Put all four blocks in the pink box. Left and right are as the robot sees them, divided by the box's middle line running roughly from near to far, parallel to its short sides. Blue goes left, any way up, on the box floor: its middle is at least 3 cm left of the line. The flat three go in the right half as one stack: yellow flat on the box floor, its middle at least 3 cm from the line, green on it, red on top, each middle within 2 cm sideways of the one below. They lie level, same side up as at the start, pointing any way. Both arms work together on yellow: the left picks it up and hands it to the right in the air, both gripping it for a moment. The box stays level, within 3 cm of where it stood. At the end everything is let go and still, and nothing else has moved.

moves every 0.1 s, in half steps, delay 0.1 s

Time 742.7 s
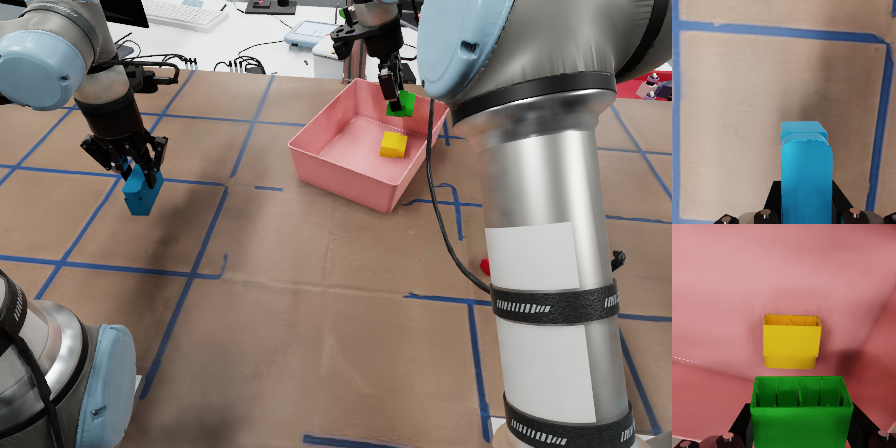C547 R538620450534594493520500598063 L417624387500600500600500498030

hold
hold
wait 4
R502512500
R502524500
R502534500
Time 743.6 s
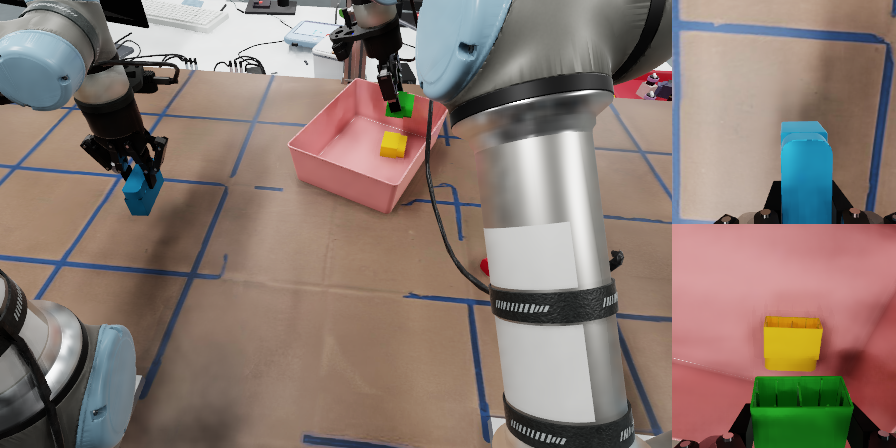C547 R538621450534594493519500598063 L417624387500600500600500498030

R502544500
R500548500
R500546500
R500546498
R500548498
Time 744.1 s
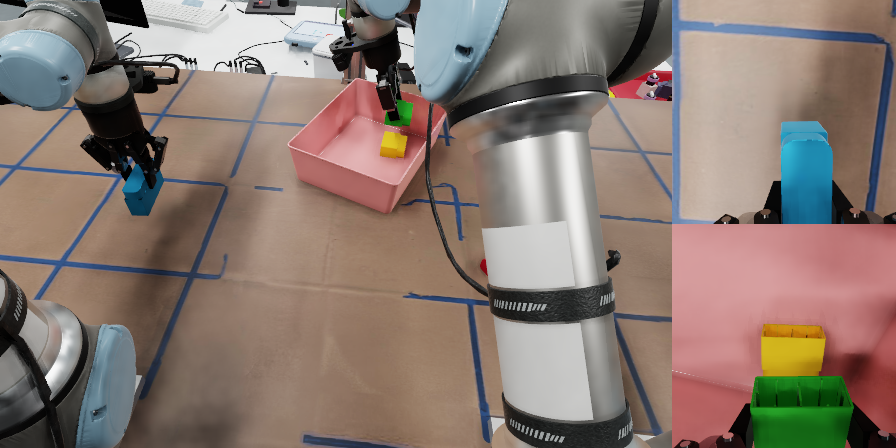C547 R538626450534594493519500598063 L417624387500600500600500498030

R500548498
R500550498
R500550500
R500552500
R500546500
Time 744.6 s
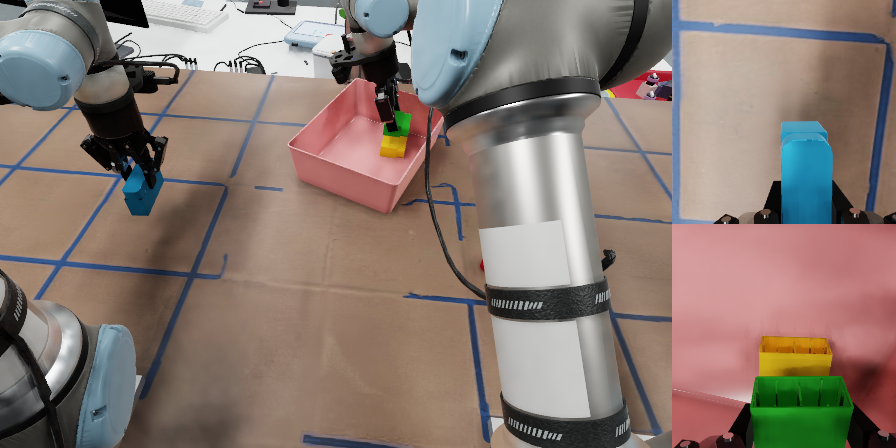C547 R538634450534594493519500598063 L417624387500600500600500498030

R500540500
R502532498
R502526498
R502520498
R500514500500500500520
